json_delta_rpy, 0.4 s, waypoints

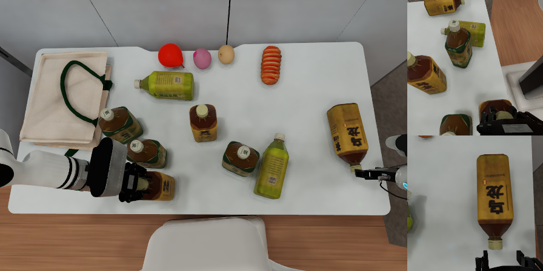R 241 -439 94, 21 2 -98, 7 -100 0, 53. L 202 162 205, -4 -46 -89, -99 10 0, 31. Camera 155 -6 848, 25 4 -97, -1 -100 -4

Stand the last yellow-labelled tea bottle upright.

{"right": {"position": {"x": -0.6, "y": -0.2, "z": -0.2}, "rotation": {"roll": 0.0, "pitch": -0.1, "yaw": 0.0}, "grip": 0.86}, "left": {"position": {"x": -1.3, "y": 1.3, "z": -2.2}, "rotation": {"roll": 0.0, "pitch": 0.2, "yaw": 0.0}, "grip": 0.85}}
